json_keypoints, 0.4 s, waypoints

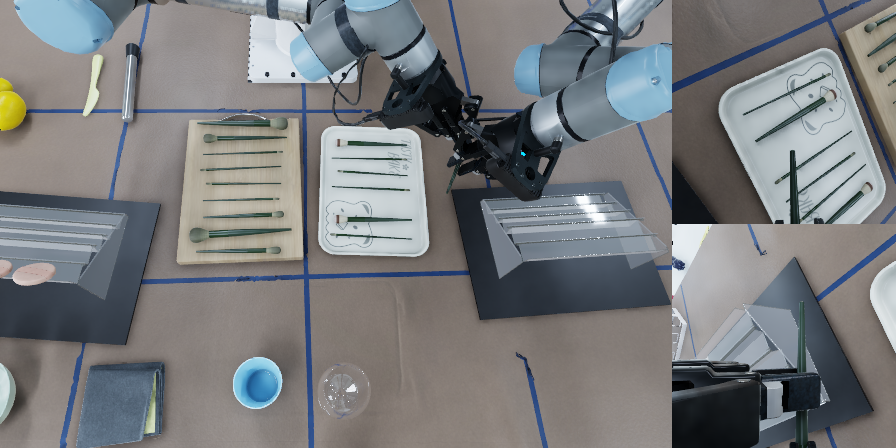R 418 274 182, 34 61 -72, -34 -63 -69, 8. L 466 258 183, -21 -38 -90, -44 -78 44, 23. Camera 847 -13 808, -40 8 -91, 6 100 6
{"right": {"points": [378.2, 200.8, 268.6, 423.2, 282.7, 192.1, 413.7, 264.9, 172.5]}, "left": {"points": [491.3, 304.2, 290.5, 456.2, 241.3, 192.1, 475.2, 275.2, 173.2]}}

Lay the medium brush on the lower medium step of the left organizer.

{"right": {"points": [378.2, 200.7, 268.5, 422.3, 281.0, 190.1, 414.6, 266.5, 174.2]}, "left": {"points": [491.8, 304.8, 286.9, 461.8, 251.0, 183.5, 470.6, 266.8, 174.7]}}
